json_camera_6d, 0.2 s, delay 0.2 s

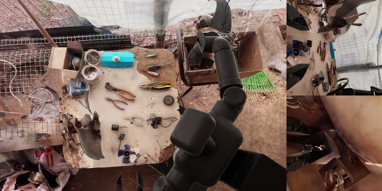R 378 -292 1649, 19 -20 96, -46 84 26, 44. L -78 405 1170, -18 -91 37, 97 -9 23, 86. Camera 1418, 0 -17 -99
{"right": {"position": [0.378, -0.292, 1.649], "rotation": [0.864, 0.498, -0.072, -0.465, 0.845, 0.265], "gripper": 0.044}, "left": {"position": [-0.078, 0.405, 1.170], "rotation": [0.180, -0.402, -0.898, 0.968, -0.092, 0.235], "gripper": 0.086}}

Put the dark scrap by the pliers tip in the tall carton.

{"right": {"position": [0.374, -0.269, 1.611], "rotation": [0.871, 0.478, -0.117, -0.443, 0.864, 0.239], "gripper": 0.044}, "left": {"position": [-0.078, 0.405, 1.170], "rotation": [0.180, -0.403, -0.897, 0.967, -0.092, 0.236], "gripper": 0.086}}
